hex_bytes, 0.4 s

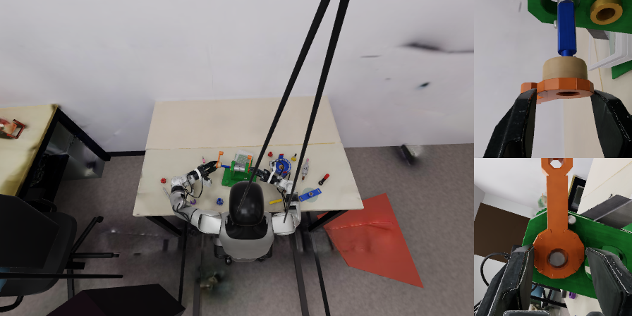R 61 984 484, -90 -9 42, 6 94 32, 38. L -124 990 516, 84 7 54, 1 99 -14, 37. Camera 1119, -1 87 49, 100 1 0

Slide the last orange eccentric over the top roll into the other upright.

800800800800800800FFF82D7FE832800800800FFF
